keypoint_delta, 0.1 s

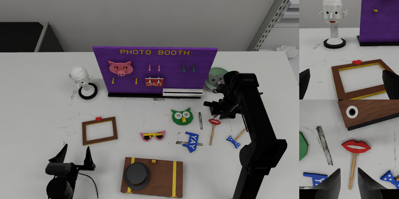R 285 831 379, -13 99 -7, 97 11 -21, 22. L -298 809 237, 5 11 99, 100 -2 -5, 88. Camera 908, -1 87 49, 100 1 0

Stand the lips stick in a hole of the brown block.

R491523480506499471496493466 L500500500
